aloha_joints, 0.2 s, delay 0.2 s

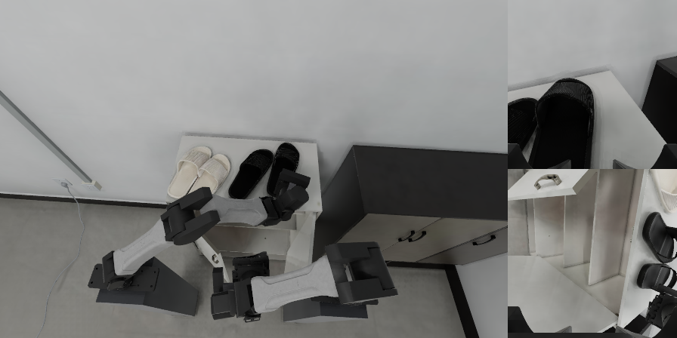R joints 101 101 58 -53 42 8, 62 -92 90, 66 5 -75, 74 8 67, 49. L joints -66 145 102 14 -46 -19, 351 -181 50, 91 -26 -33, -29 -95 -5, 47. Camera -112 -47 908, 52 1 -85, 5 -100 2
[-1.154, 2.534, 1.788, 0.244, -0.810, -0.323, 0.64, 1.770, 1.762, 1.013, -0.923, 0.725, 0.138, 0.66]

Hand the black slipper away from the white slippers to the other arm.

[-1.128, 2.601, 1.884, 0.250, -0.817, -0.291, 0.64, 1.770, 1.762, 1.013, -0.923, 0.725, 0.138, 0.65]
